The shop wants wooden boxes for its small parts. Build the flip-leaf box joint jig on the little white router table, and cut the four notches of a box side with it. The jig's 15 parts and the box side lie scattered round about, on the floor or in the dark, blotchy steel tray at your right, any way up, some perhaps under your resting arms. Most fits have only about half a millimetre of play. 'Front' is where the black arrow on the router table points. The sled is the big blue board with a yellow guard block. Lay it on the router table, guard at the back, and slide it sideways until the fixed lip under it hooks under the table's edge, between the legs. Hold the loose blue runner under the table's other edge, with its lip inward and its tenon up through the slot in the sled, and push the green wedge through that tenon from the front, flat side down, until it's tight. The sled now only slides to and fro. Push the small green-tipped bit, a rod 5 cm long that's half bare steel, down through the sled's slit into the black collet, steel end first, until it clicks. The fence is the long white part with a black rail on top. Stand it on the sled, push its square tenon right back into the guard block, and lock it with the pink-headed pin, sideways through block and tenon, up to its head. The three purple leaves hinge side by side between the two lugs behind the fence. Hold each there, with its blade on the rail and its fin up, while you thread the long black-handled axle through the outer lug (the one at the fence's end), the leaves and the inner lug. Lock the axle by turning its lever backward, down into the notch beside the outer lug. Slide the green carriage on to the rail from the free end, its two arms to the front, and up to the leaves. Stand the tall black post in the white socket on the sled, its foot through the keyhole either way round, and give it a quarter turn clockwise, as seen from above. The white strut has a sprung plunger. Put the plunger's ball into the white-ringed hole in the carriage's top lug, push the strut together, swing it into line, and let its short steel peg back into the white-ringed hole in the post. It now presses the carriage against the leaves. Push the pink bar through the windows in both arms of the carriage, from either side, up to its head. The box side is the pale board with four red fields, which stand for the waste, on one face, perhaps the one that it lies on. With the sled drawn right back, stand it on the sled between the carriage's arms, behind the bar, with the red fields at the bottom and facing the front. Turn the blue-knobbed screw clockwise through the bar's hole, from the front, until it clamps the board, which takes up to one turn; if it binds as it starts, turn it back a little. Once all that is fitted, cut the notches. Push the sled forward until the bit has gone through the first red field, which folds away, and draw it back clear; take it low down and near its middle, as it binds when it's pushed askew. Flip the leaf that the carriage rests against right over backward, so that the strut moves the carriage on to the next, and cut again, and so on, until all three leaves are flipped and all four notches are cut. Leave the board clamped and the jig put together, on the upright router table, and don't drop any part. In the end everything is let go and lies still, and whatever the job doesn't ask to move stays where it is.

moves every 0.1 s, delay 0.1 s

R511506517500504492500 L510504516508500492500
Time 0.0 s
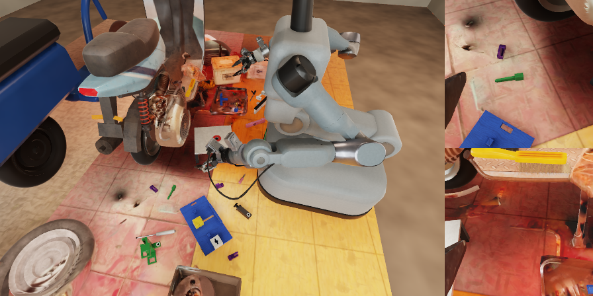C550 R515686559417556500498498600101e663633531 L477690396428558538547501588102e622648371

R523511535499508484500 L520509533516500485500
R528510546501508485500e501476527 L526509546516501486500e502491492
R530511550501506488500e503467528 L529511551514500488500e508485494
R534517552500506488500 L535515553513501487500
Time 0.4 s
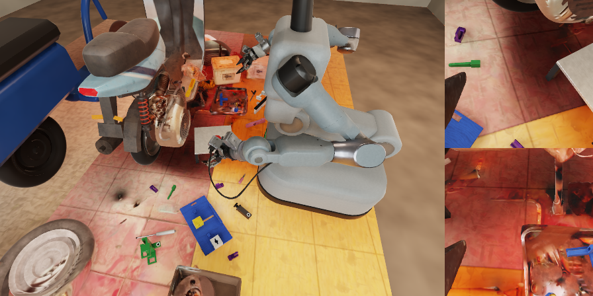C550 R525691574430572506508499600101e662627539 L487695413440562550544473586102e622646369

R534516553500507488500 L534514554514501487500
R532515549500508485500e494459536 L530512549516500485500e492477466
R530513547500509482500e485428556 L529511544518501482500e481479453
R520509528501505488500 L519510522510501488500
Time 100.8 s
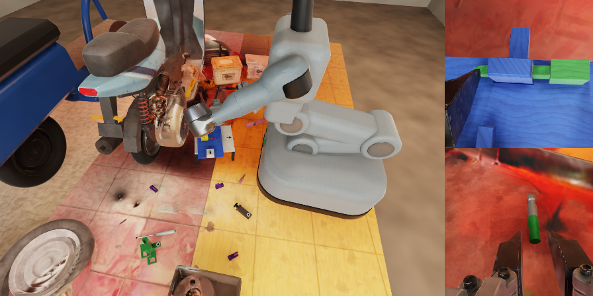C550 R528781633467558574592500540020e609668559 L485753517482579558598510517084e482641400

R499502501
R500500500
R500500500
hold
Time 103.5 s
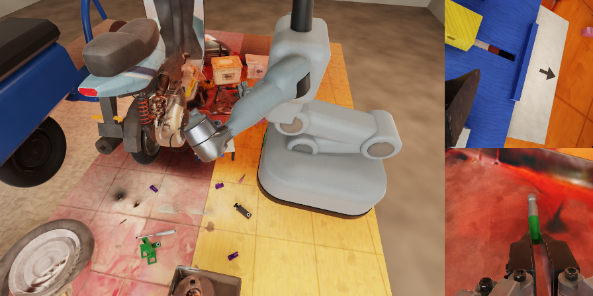C550 R528781633467558574592500540008e609668559 L489727474518574564580450535084e492618355

hold
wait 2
R500485500
R500470500
R493455487
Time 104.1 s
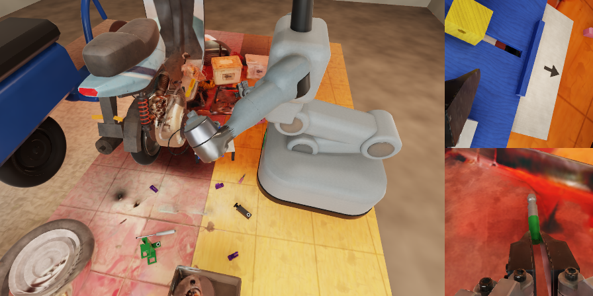C550 R529776633469559575592499539008e612665561 L489727474519574564579450535084e492617355

R488450470
R482459450489501501493
R480467441480504500493
R476467438478505500493
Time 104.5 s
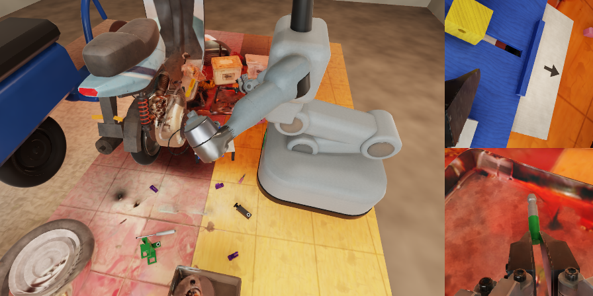C550 R527762617473569567594502535008e619656567 L489727474519574564579450535084e492617355

R476470437478505499493e498489511
R478473438479505499493e494495508
R477473440481505500493
R478476439481505500493
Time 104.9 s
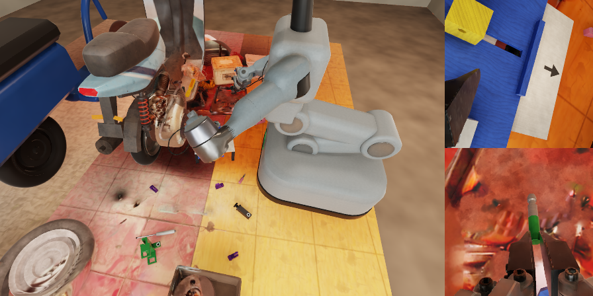C550 R520752592482588544597508524008e618655569 L489727474519574564579450535084e492617355

R478478438481504500493
R479479439482504500493
R480480439483505499493
R480481439483505499493e476510500
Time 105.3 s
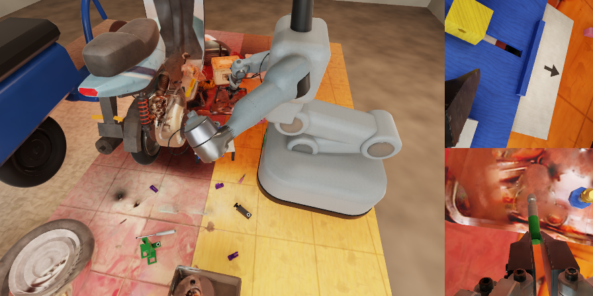C550 R514745565487597520598510514008e612660567 L489727474519574564579450535084e492617355

R479482439482505500493e474506505
R482484440483505499493
R483486438482505498493
R483488436481505498493e475508498
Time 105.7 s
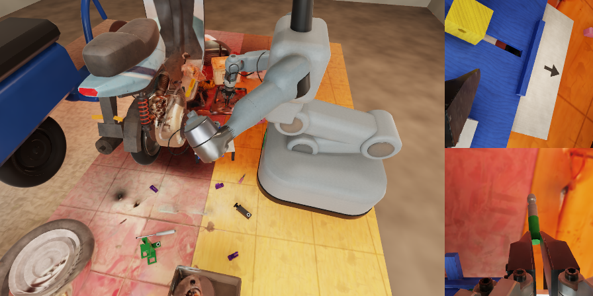C550 R507739539490599494599510503008e603665565 L489727474519574564579450535084e492617355

R483489439481506498493e476504502
R484492442481506498493
R484493438479507498493
R484496438476508497493e486512486
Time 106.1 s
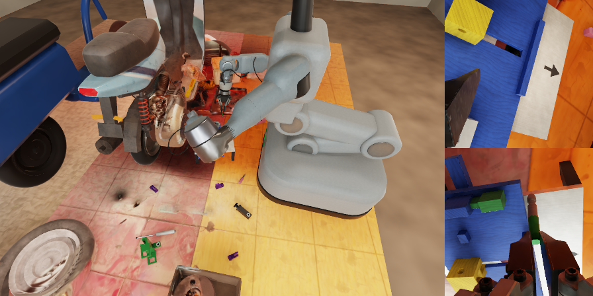C550 R501735512491593465599506492008e595670560 L489727474519574564579450535084e492617355

R482498440474509496493e488512484
R487508453484505497493
R490513460493502499493
R494516475
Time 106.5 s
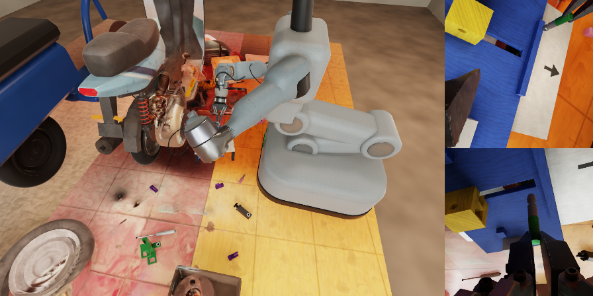C550 R495737489490581443599501484008e591676552 L489727474519574564579450535084e492617355

R497519487
R499517498
R501513499
R500507501
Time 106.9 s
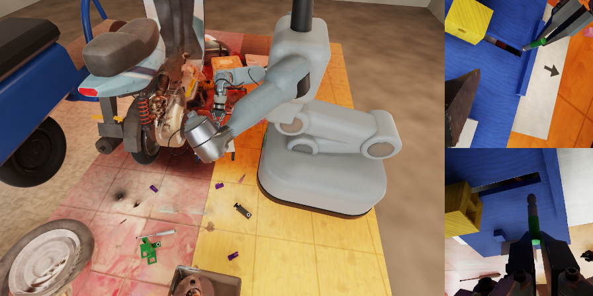C550 R494742487490581443599501483008e590678549 L489727474519574564579450535084e492617355

R501503500
hold
hold
R500503500
R499505500501500499493
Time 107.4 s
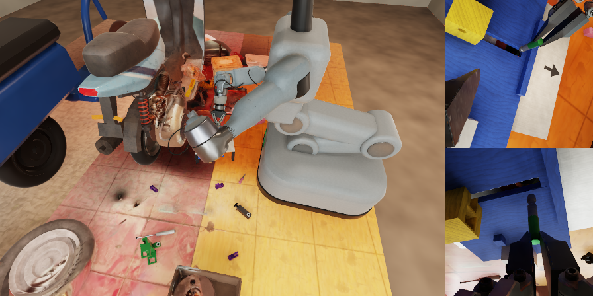C550 R494743487490581443599500483008e590678549 L489727474519574564579450535084e492617355

R499506500
R498505499
R499506500
R499506500
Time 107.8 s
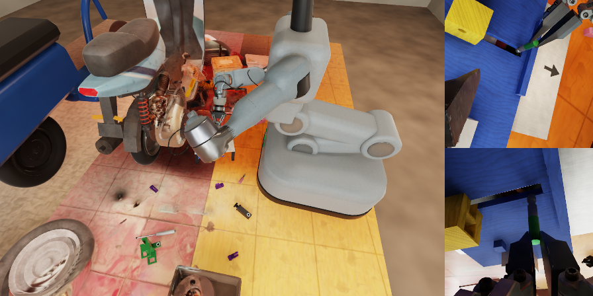C550 R494746487491582443599499483008e589678549 L489727474519574564579450535084e492617355

R498506501
R498506500501500500493
R499504500
hold
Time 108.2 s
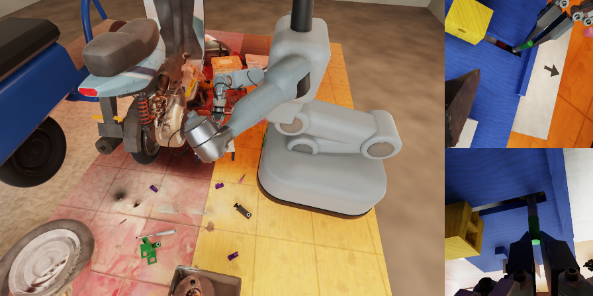C550 R493748487491582444599500484008e589678548 L489727474519574564579450535084e492617355

hold
hold
R499502500
R500503500
R500503500
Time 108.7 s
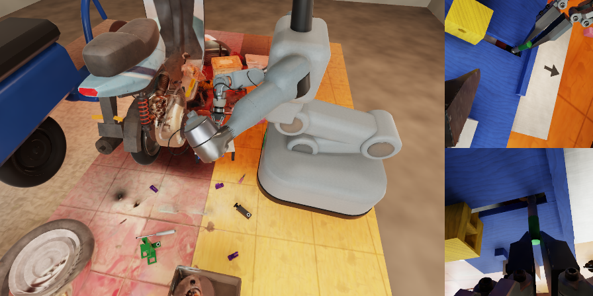C550 R493748487491582444599499483008e589678548 L489727474519574564579450535084e492617355

R500503500
R500503500
R500503500
R500503500
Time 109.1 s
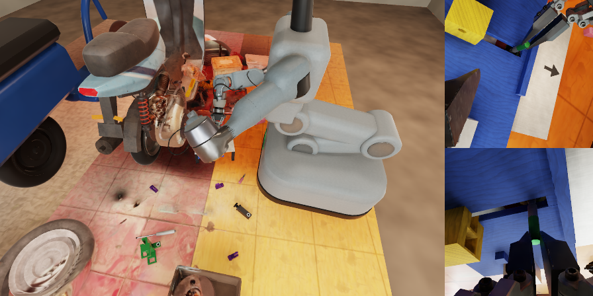C550 R493749487491582444599500483008e588679548 L489727474519574564579450535084e492617355

R501504500
R501505500
R501505500
R501506500
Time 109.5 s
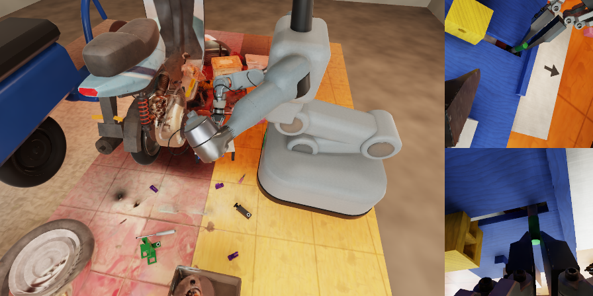C550 R493751487491582444599500483008e589679547 L489727474519574564579450535084e492617355

R501507500
R501506500
R500506500
R500506500
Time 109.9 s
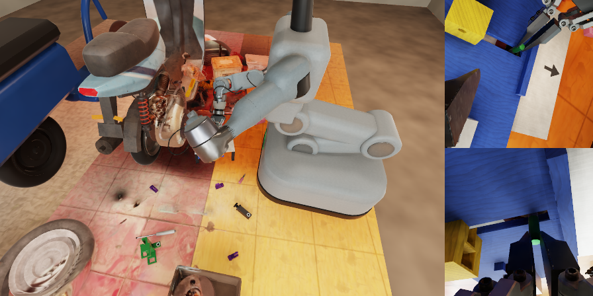C550 R493753487491582444599500483008e589679547 L489727474519574564579450535084e492617355

R501505500
R501504500e501503494
R501504500e501503494
R501503500
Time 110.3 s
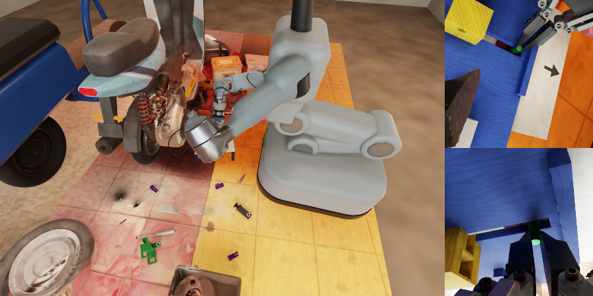C550 R493755487491583444599500484008e589679546 L489727474519574564579450535084e492617355

R501503501
R501503501
R501503500
R501503500
